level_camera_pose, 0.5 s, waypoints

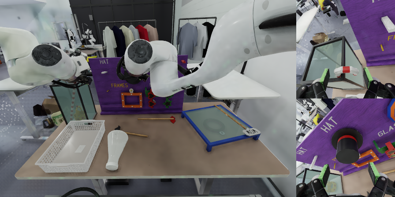R -86 221 683, -18 46 87, 81 57 -13, 81. L -387 246 674, -25 53 81, 93 37 5, 74. Camera 558, -2 48 88, 100 4 0
R478555421482546587581557487081 L403562419475553581593537505074

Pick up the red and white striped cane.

R479555421483546587581557487081 L403562420475553581593537504074
